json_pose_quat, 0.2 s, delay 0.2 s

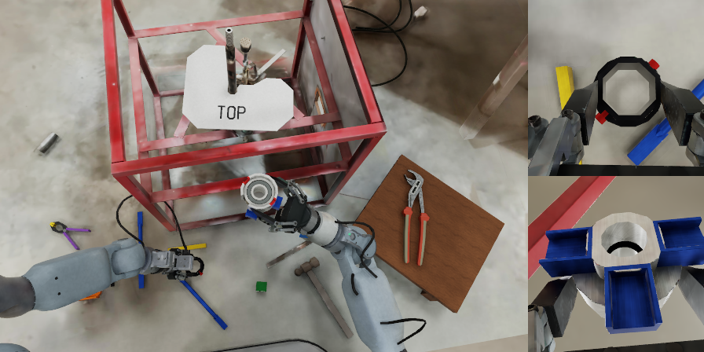R 380 -82 579, 39 73 57, -89 46 1, 76. L 307 128 76, -5 -46 -88, -99 14 -2, 48. Camera 170 -26 1297, 32 -9 -94, -14 -99 5
{"right": {"position": [0.380, -0.082, 0.579], "rotation": [0.755, -0.237, 0.401, 0.461], "gripper": 0.076}, "left": {"position": [0.307, 0.128, 0.076], "rotation": [0.175, 0.636, -0.734, 0.164], "gripper": 0.048}}

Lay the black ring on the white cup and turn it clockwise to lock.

{"right": {"position": [0.380, -0.082, 0.578], "gripper": 0.034}, "left": {"position": [0.289, 0.118, 0.128], "rotation": [0.085, 0.508, -0.848, 0.124], "gripper": 0.004}}
